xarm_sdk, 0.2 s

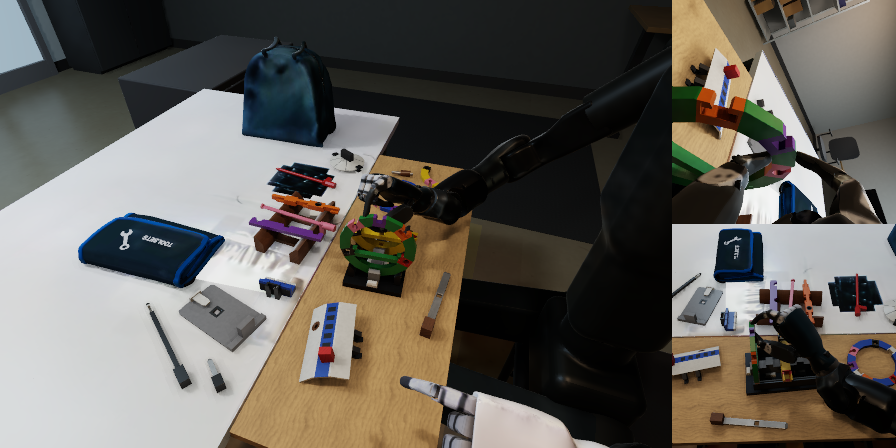R 452 97 148, 36 91 -19, 38 5 92, 18, tips 9 93 176, 9 132 187, -6 89 119, -24 94 123, -44 99 121. L 297 364 148, 79 -36 -49, 61 39 69, 64, tips -14 88 177, -13 171 180, 3 103 116, 23 104 115, 41 111 118. Camera 312 608 570, 28 -72 -63, -93 -36 0
right.set_servo_cartesian([452.1, 97.3, 148.5, 101.9, -19.5, 154.6])
right.set_gripper_position(185)
right.move_thumb(9.3, 92.9, 175.7)
right.move_index(9.5, 132.2, 187.0)
right.move_middle(-5.8, 89.2, 118.7)
right.move_ring(-24.1, 94.1, 123.4)
right.move_little(-43.8, 98.6, 121.4)
left.set_servo_cartesian([296.7, 364.2, 148.2, 125.5, 31.8, 86.3])
left.set_gripper_position(620)
left.move_thumb(-14.2, 87.5, 176.9)
left.move_index(-12.9, 171.4, 179.5)
left.move_middle(3.4, 103.4, 116.2)
left.move_ring(22.6, 103.8, 115.3)
left.move_little(40.6, 111.5, 117.8)

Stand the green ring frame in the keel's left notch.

right.set_servo_cartesian([450.9, 98.5, 143.3, 102.1, -19.5, 154.7])
right.set_gripper_position(0)
right.move_thumb(9.3, 92.7, 175.8)
right.move_index(9.5, 132.4, 187.0)
right.move_ring(-24.1, 94.1, 123.3)
left.set_servo_cartesian([296.6, 364.4, 148.3, 125.4, 31.8, 86.3])
left.set_gripper_position(643)
left.move_thumb(-14.2, 87.9, 176.9)
left.move_index(-12.9, 171.1, 179.6)
